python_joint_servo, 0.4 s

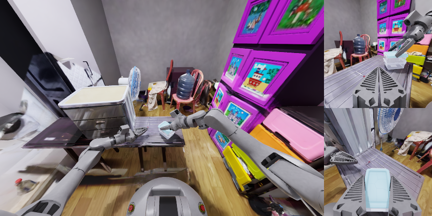R joints -28 -39 -34 -118 49 -62 0, 566 2 105, 51 53 -68, 71 -70 -1, 90. L joints 55 32 3 -77 -22 -9 -54, 554 161 76, 60 -77 -22, -79 -61 0, 0. Base. Camera 48 27 657, 81 0 -59, 0 -100 -1
right.servo_j([-0.480, -0.681, -0.587, -2.052, 0.848, -1.081, -0.008])
right.gripper.move(0.090)
left.servo_j([0.952, 0.559, 0.045, -1.352, -0.386, -0.163, -0.948])
left.gripper.move(0.000)
base.move(0.000, 0.000, 0.000)

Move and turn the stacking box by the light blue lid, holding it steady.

right.servo_j([-0.309, -0.764, -0.767, -1.920, 0.730, -0.916, 0.328])
right.gripper.move(0.078)
